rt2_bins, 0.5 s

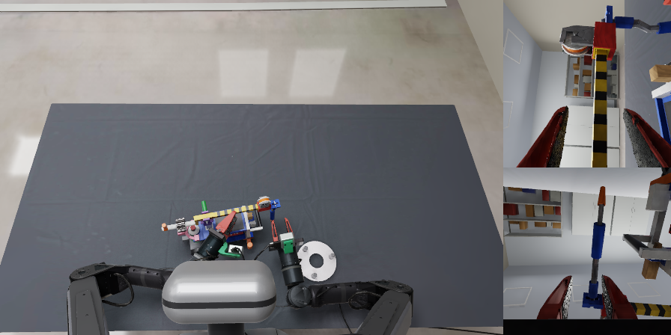R 392 -149 148, 99 16 0, -16 99 -6, 36. L 390 2 226, 82 -57 1, -1 -3 -100, 49. Camera 65 -30 1208, 45 -3 -89, -3 -100 2

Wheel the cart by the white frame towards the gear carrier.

0 128 128 128 129 128 129 160 120 132 128 128 128 128 125
